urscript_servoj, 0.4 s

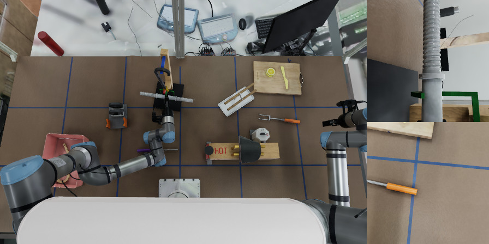R joints 97 -102 106 -92 131 -8, 414 -853 268, 10 -6 -99, 8 -99 7, 87. L joints -22 -138 -57 -136 -34 -158, 644 83 83, 95 8 -30, 31 -6 95, 26. Camera 146 -32 1460, 23 0 -97, -1 -100 0
servoj([1.6892, -1.7861, 1.8526, -1.5987, 2.2881, -0.1341]) # right
rq_move(1) # right
servoj([-0.3914, -2.4131, -0.9935, -2.3669, -0.5993, -2.7502]) # left
rq_move(181) # left

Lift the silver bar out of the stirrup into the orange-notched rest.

servoj([-0.3631, -2.3591, -1.1069, -2.2912, -0.5675, -2.7775]) # left
rq_move(255) # left
